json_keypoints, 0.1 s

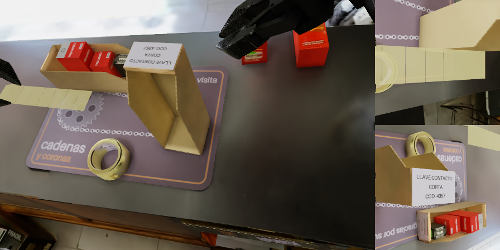R 475 -138 350, 11 75 -65, 99 -14 0, 21. L 417 292 307, -9 -63 -77, -99 12 2, 41. Camera 151 -203 696, 43 27 -86, 12 -96 -24
{"right": {"points": [461.2, -228.1, 427.7, 454.3, -134.7, 349.9, 494.8, -140.6, 350.0]}, "left": {"points": [427.7, 368.3, 399.4, 386.6, 295.9, 307.7, 447.4, 288.8, 306.5]}}

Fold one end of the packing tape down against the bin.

{"right": {"points": [461.0, -228.2, 427.7, 454.8, -134.8, 350.0, 494.3, -140.6, 350.1]}, "left": {"points": [447.9, 318.8, 442.9, 409.9, 246.1, 350.9, 465.9, 238.6, 351.0]}}
